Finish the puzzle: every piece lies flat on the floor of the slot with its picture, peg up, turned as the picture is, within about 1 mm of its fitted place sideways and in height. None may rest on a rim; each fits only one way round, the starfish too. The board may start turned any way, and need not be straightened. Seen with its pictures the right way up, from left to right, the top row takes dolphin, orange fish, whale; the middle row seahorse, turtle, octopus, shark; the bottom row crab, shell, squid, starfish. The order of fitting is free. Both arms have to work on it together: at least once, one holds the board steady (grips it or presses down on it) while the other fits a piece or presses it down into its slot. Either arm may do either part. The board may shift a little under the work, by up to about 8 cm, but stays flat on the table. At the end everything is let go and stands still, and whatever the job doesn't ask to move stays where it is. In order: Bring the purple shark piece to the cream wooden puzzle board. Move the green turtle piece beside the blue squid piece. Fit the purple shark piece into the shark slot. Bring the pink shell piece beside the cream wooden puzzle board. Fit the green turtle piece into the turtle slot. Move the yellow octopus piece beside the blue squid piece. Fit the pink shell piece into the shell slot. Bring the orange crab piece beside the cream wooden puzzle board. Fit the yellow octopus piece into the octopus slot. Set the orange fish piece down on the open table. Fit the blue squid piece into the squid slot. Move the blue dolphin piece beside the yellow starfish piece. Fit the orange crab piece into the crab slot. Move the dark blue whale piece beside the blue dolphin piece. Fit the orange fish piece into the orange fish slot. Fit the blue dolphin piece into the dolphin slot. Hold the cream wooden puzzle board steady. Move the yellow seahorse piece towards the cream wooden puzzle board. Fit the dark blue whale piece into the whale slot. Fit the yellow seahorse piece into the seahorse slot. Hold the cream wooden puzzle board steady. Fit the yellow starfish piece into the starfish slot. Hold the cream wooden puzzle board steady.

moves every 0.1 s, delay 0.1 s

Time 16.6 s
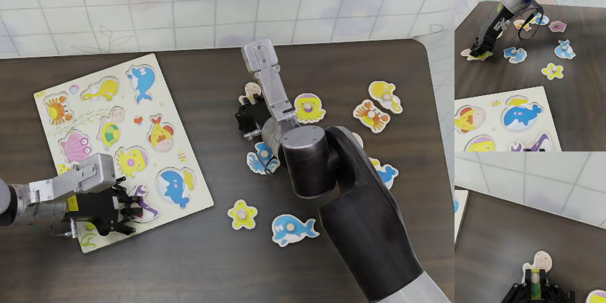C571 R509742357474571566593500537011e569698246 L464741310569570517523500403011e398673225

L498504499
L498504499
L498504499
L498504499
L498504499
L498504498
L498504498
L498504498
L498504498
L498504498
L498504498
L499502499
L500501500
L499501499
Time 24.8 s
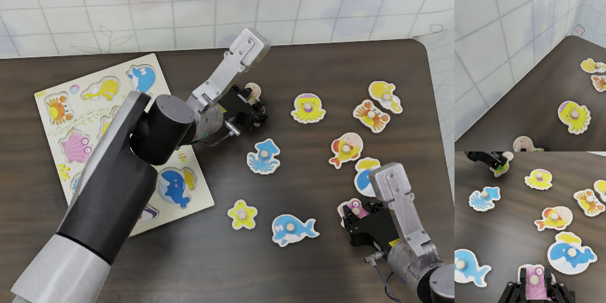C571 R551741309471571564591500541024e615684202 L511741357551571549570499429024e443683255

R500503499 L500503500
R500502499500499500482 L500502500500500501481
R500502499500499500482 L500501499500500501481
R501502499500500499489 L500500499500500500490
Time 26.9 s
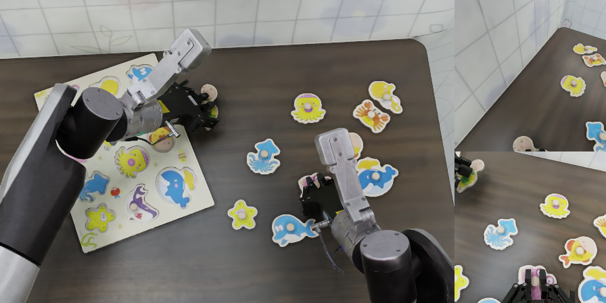C571 R532737321480573566595499531011e592699215 L489735352558570542559499419011e423678252

R445492540502507502490 L438499492500509501490
R446492540502507501490 L436501492500508501490
R450492534502505502490e458496538 L445501494500506501490
R458492530502505502490e470492536 L452502495500505501490
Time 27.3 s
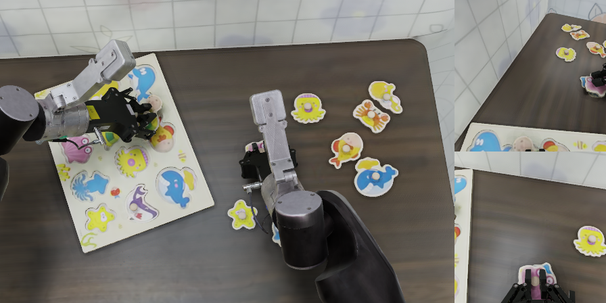C571 R510737335486572568598499522011e568703228 L465735347563570533547499412011e412672249

R473496523501504501490 L467503496500504501490
R479498517501502501490 L476505498500502501490
R489501511 L488506499
R494502508e506496514 L492507500
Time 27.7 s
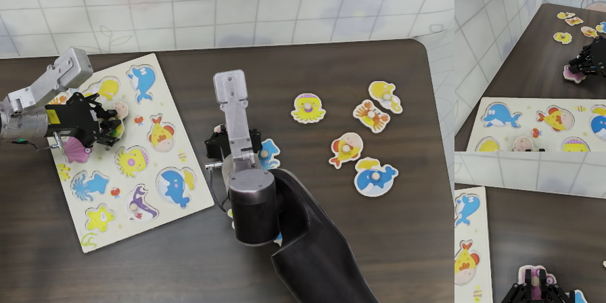C571 R499738342488572569599500517011e560701237 L452737345564571530543500410011e410669249

R498501505e511496514 L499505499
R504499506 L501504499
R502498505 L501503500
R501497504 L501501500
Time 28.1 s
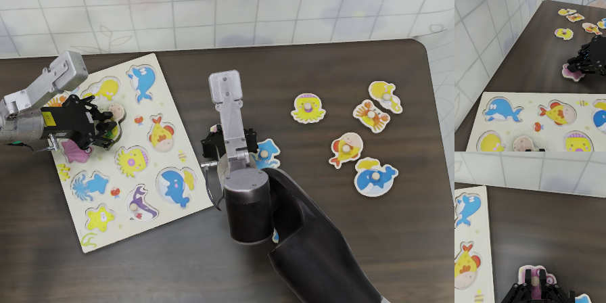C571 R499740343488572569599500517011e561700240 L451739345564571530542500409011e410669250

R500495504
R500495503
R500495503
R500496503
R500497503
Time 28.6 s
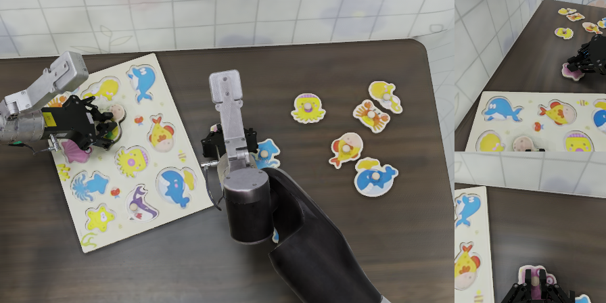C571 R498740343488572569599500517011e561700240 L451739345564571530542500409011e410670250

R500498502
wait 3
R500501500 L500501500
L500502500
R500503500 L500503500
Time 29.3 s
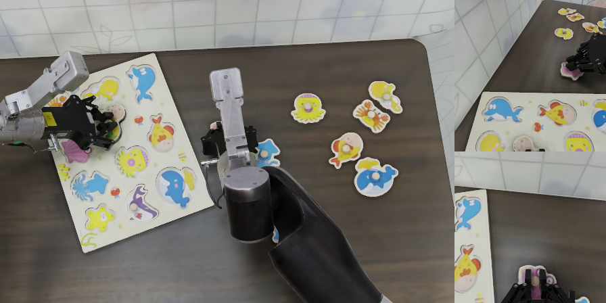C571 R498739344488571569599500517011e562700241 L451739345564571530542500409011e410670250

R500504500e509498507 L500504500
R500504500e511497509 L500505500
R503503501 L499505500
R501504500 L499505500
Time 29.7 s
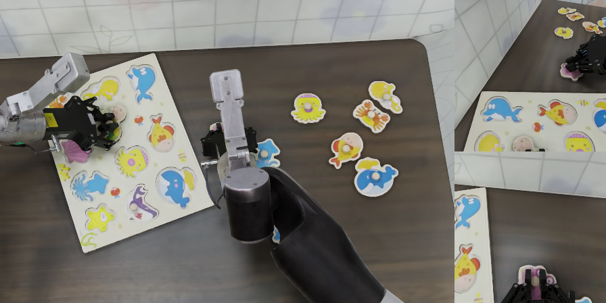C571 R498740344488571569599501517011e564699243 L452740345564571530542500409011e411670250

R500505500 L499505500
R500504500 L500505500e502497505
R500504499e508497507 L499505500e502496505
R500504498e508497506 L497503500
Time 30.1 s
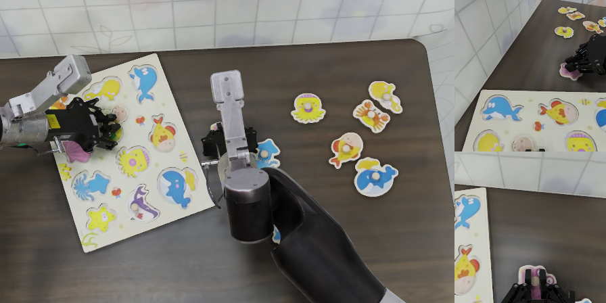C571 R498741344488571570599501516011e564699243 L452741345564570530542500409011e411670251

R501504499 L497501501
R501504498 L498501500
R501504498 L498501500
R501504498 L498501500
R501504498 L498501500
R501504498 L498501500
R501503498
R501503498
R501503498
R501503498
R501503498
R501503498
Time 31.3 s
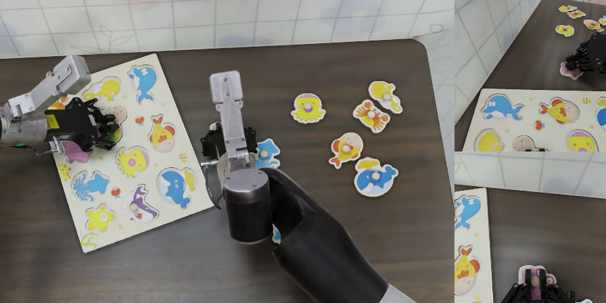C571 R498741344488571570599501517011e566698245 L451741346564571530542500409011e411669251

R501503498499500499515 L500501500500501500515
R501503498499500499515 L500501500500501500515
R501503499500500500512 L502500500500501500511
R499498501 L503499500
L502499500
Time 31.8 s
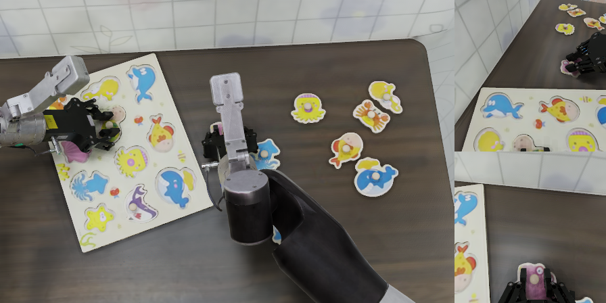C571 R499743344488571569599500517024e566699245 L451742345564571530542500409024e412669251

L502499500
hold
R499494501 L500494500
R499489501 L500490500
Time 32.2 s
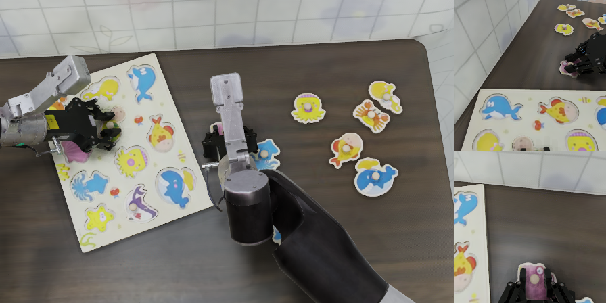C571 R499742343488571569599500517025e566699245 L452741345564571529541500409024e411669251

R504483502500499500500 L504485500500497500500
R507481503500497501500 L509482499500495499500
R520484508501494501500e528495507 L522487495500491499500
R528489510501492500500e539492508 L532493492500486500500
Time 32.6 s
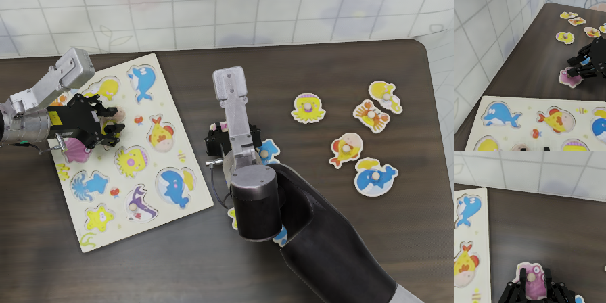C571 R501737343483572567597501523025e572697246 L456735346561571535550500413024e408671246

R541493513502489499500 L546497486500482500500
R545495513501487500500 L552499484500479499500
R552497514501487498500 L559500482500479498500
R551496514502487499500 L560501482500479498500
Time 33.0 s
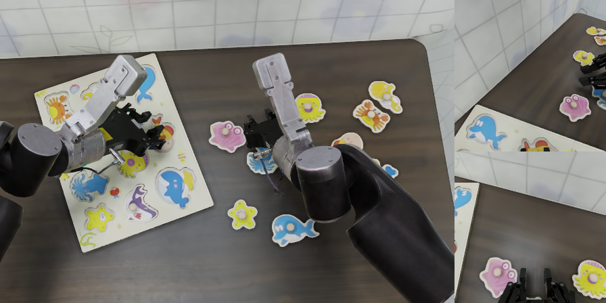C571 R515736347472572564592502538025e589692248 L472735343548572550571501430024e410679238

R546497513502489499500 L555500484500482498500
R541499512501491498500 L548501486499484498500
R528498509501493499500 L535501490499488498500
R521498508502495499500 L527501492500493497500
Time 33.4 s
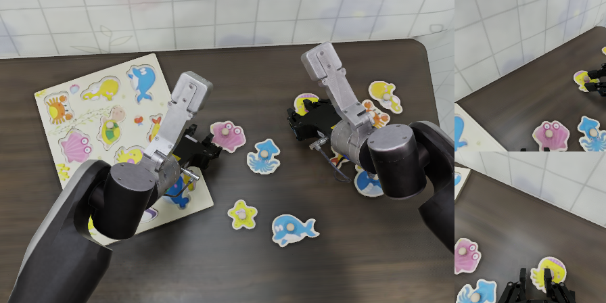C571 R532736351462572558584501554025e606682250 L493736338533571562588501453024e428693231

R511498505501497500500 L512501497500495499500
R506498504e501500499 L507501498
R501497503e498502499 L502500500
hold
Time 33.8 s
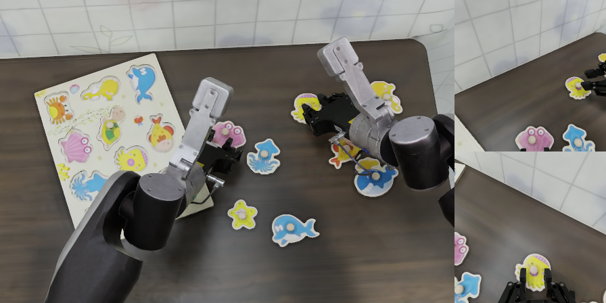C571 R535736352460571558583500556025e608680250 L497736337531571563590500456024e435696229

hold
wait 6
R499501502 L502501503
R498503504 L503503507
R496506505 L506505512
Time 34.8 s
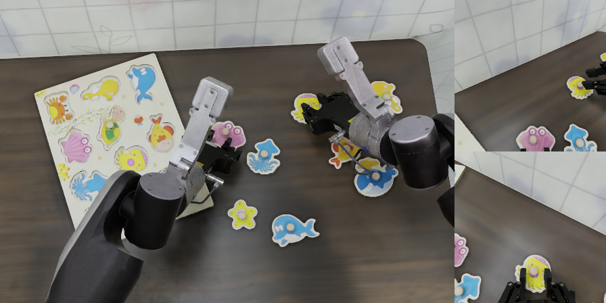C571 R535736353460571558583500556025e608680250 L496737338530571563590500457024e435696230

R495509505 L508507515
R496510504 L507508513
R496510503 L506508510
R498508502 L504507505
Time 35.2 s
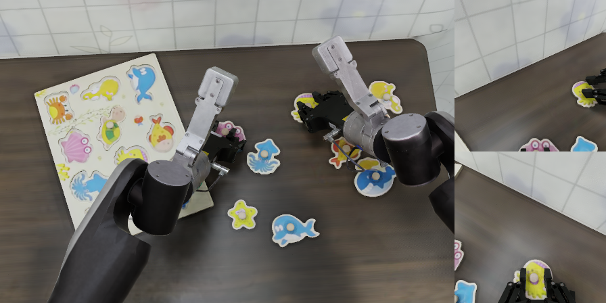C571 R534740355460571558583500556025e605681252 L498740343530571564590500457024e437695234

R498506500 L504505502
R499503500 L503502501
R499502500 L502500500
R500501500500500499482 L502499500500500499482
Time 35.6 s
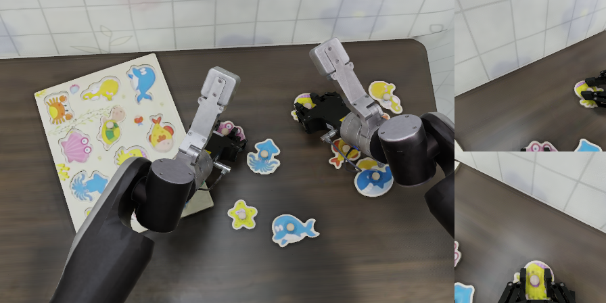C571 R533742355460571558583501556025e604681252 L499742344530571563590500457024e438695235

R500501499500500499482 L502499500500500499482
R500501499500500500489 L502500500500500500490e496498503
L501500500500500500495e496498503
L499499501501501500495
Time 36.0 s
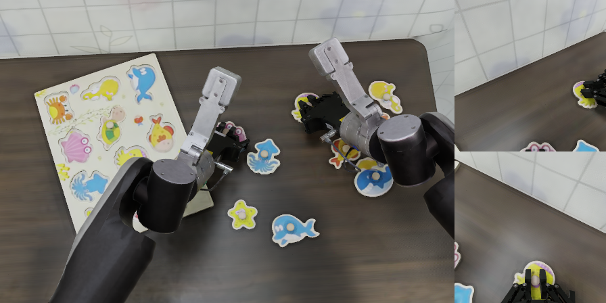C571 R533742355460571558583500556011e604682252 L499742344530571563590499457011e438695235

L500500500500500500495
hold
hold
hold
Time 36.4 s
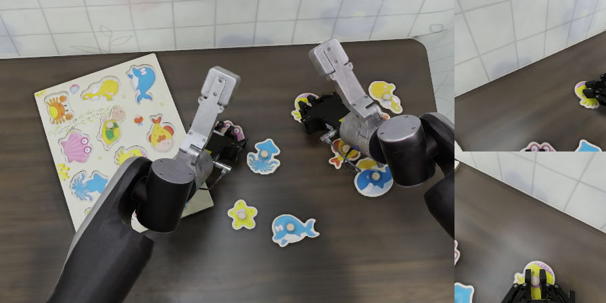C571 R533742355460571558583500556011e604682252 L499742344530571564590500457011e437695236

hold
R500495500 L500494500
R500490500 L500489500
R498484502 L494483501501502500490
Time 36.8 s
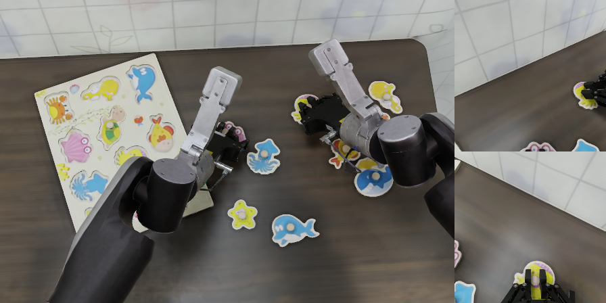C571 R533741354460571558583501556011e604681252 L499741343530571563590500457011e437694236

R497481503501502500490 L488482501501504500490
R491484504501506500490 L473486501501507500490
R485489504501509500490 L462491499500511500490
R476495501500510501490 L445496499500514501490
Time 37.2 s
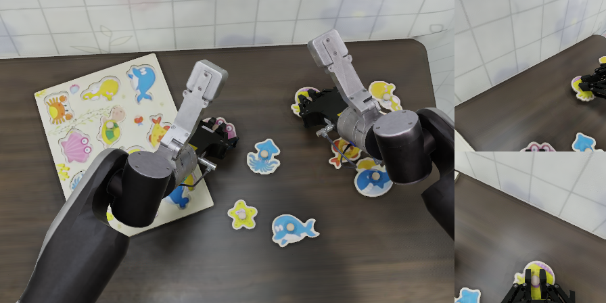C571 R532736356465571561586499551011e602683252 L493736343537571560586499449011e428691236

R474497501500512501490 L438498499501517501490
R472499501500513501490 L431501499501517502490
R471499500500513502490 L431501499500516503490
R472499500500513502490 L432501499500516503490
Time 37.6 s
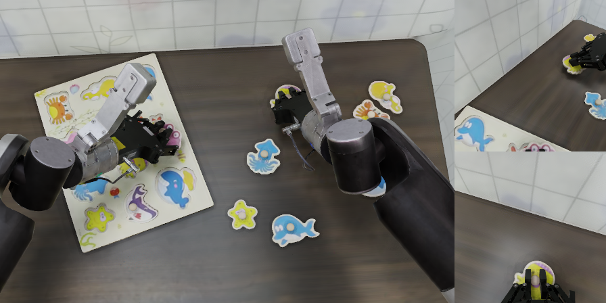C571 R522735356479571567595499531011e587691252 L468735340554570547567498426011e406676237

R472499501500513502490 L434500499501517502490
R474500501500511501490 L441501499500514501490
R478500501500509501490 L449501500500512501490
R485502501500507501490 L465503501500509501490
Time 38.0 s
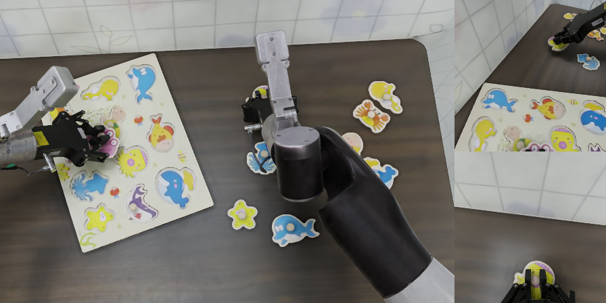C571 R513736356489571569599499516011e574695251 L447735338562570535550499413011e400668239

R490503502500505501490 L477505502500505501490
R495504502 L489506501500503500490
R497504502 L494507500
R498503502 L499506500
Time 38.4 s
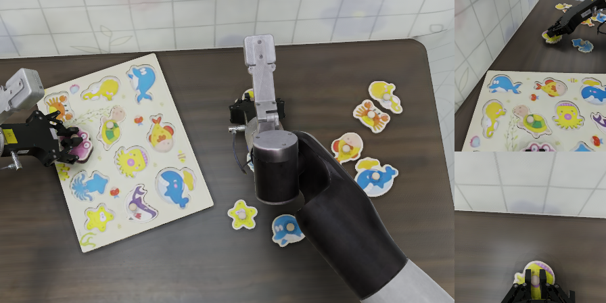C571 R510739356493571570599500510011e568696251 L438737338564571530543500410011e402666243

R498502502 L500505499
R499499502 L501503499
R499498502 L501502499
R499497502
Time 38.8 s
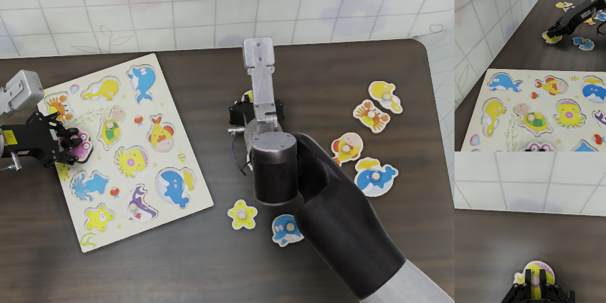C571 R510740356493571570599500510011e568695251 L438738338564571530543500410011e402666243

R499497502
R499497502
R499497502
R499498501
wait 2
L499501500
R500501500 L498502500
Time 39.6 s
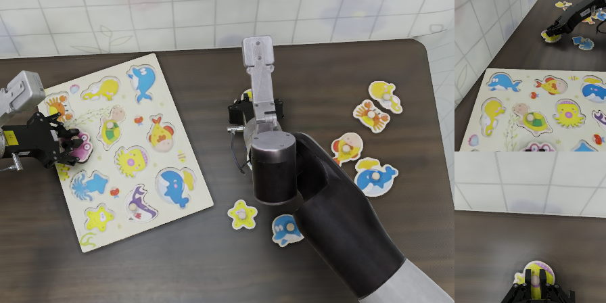C571 R510739357492571570599500511011e568695251 L438739338564571530543500410011e402667243

R500503500 L499502500
R500504499 L499503501
R500505499 L500504501
R500505499e506497504 L500504501
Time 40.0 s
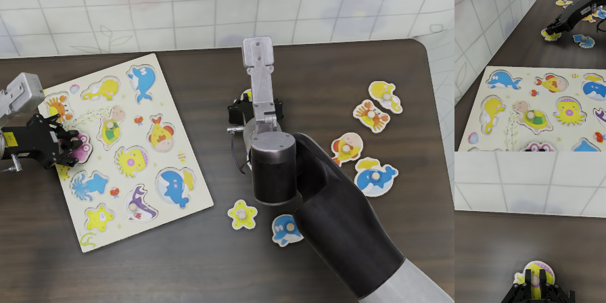C571 R509740357492571570599500510011e568695251 L437740338564571530543499410011e403667244

R501506499e507497505 L500503501
R504504502 L500503501
R502504501 L500502500
R501504500 L500502500e498496501
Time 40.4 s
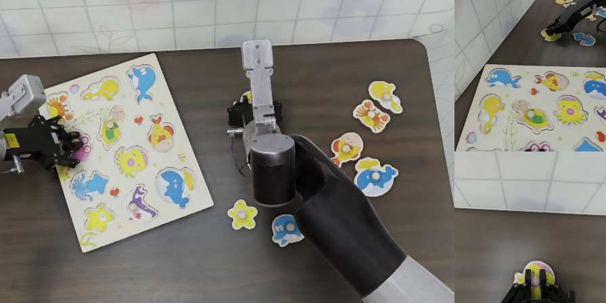C571 R509742357492571570599500511011e569695252 L437742338564571530543499410011e404667245

R501503500 L499502501
R501502499 L497502500
R501502499 L498502499
R501502499 L498502499
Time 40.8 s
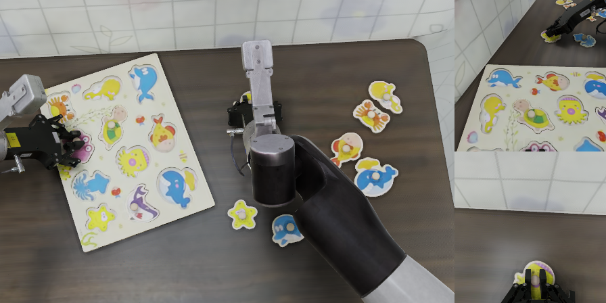C571 R509742357492571570599500511011e569695252 L438742338564570530543500410011e403666245

R501502499 L498502499
R501502499 L498502499
R501502499 L498502499
R501502499 L498502499
L499502499
L499502499
L499502499
L499501499
L499501499
R501501499500500500515 L499502499500499501515
R501501499500500500515 L499501499500499500515
R500500500500500500512 L499500499500500500511
R499498501
R499499501
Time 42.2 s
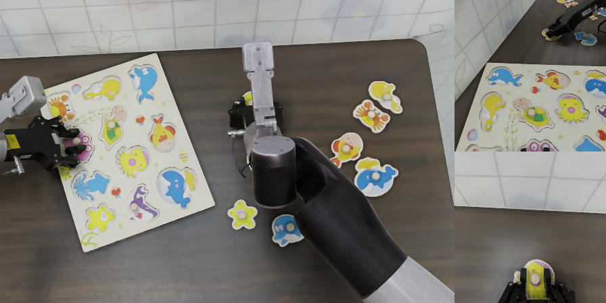C571 R510743356493571570599500510024e569695252 L437742338564571531543500410024e403666244

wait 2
R499493501 L500495500
R499488501 L500489501
R504482501 L506483503500499500500
R509480500 L513478505501498499500
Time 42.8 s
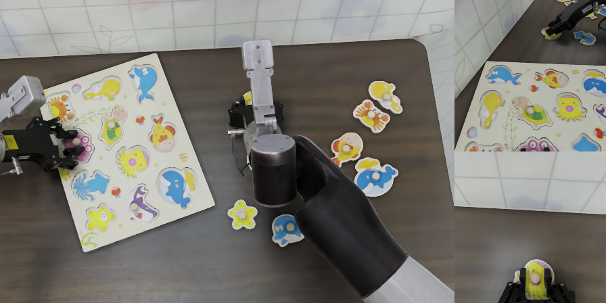C571 R510740356492571570599500511025e570695252 L437741337563572530544499410024e402666243

R522486498501499500500 L526481508502496499500
R531492495500497500500 L535488508502494499500
R544496494500497500500 L550492508501492498500
R551497493501497500500 L557494509501490498500
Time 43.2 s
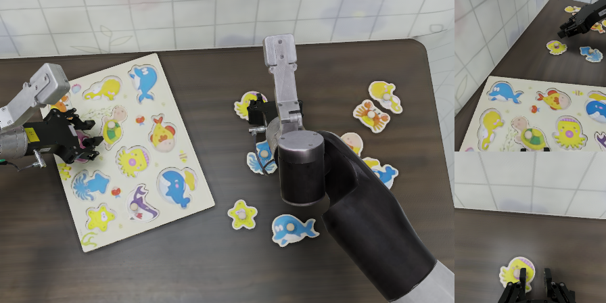C571 R519735355490571569599501514025e579695249 L447736340559572536552500415024e401667241

R555500491500497499500 L564494508501491498500
R554500491500497499500 L563495508501491498500
R553499492501497499500 L564494509501491498500
R554500491501497499500 L564494508501490498500
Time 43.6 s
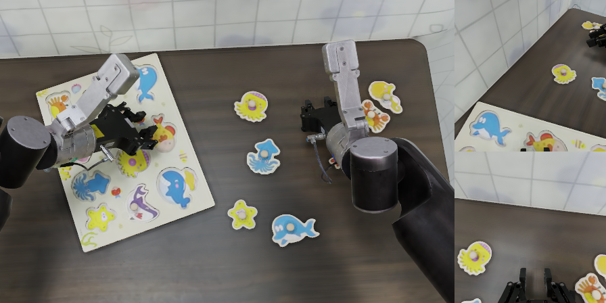C571 R542735351485571569598501520025e599690242 L472737345551572546567500426024e410675242

R548500492500497499500 L565493508501490498500e542528506
R542500493500497499500e526487483 L565494508501491497500e548528506
R529500496e516492487 L559494507501492496500
R521502496 L549497506500492498500
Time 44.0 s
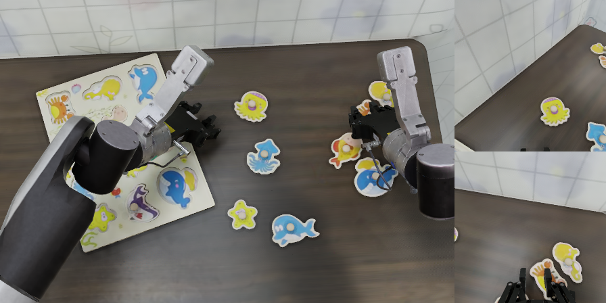C571 R559736349483571568597500524025e611685237 L495736348544571554577501436024e425684245

R511500498 L534498505500494498500
R506499499 L527497504500497498500
L513498504
R500498501 L510496503
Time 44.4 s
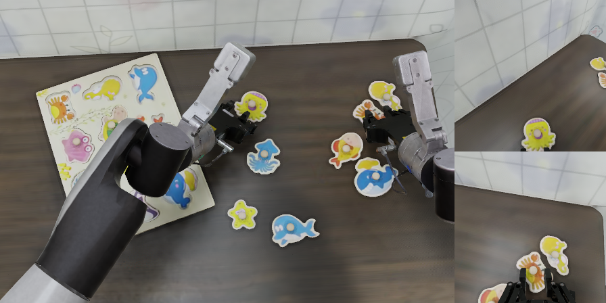C571 R562737348483572568597500524025e613684235 L505737350541572556581500441024e435688247

R499498501 L504496504
R499498501 L503495503
R500498501 L502495503
L502495503
